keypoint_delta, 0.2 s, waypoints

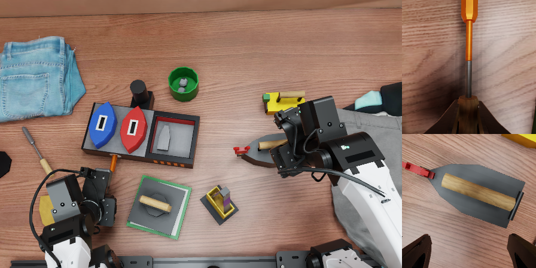R 198 744 228, -15 94 29, 89 0 46, 67. L -243 865 139, 5 90 42, 99 -1 -12, 16. Camera 893, 0 94 34, 100 0 0

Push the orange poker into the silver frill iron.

R500500500496500498504500502 L496490477480501503512500499
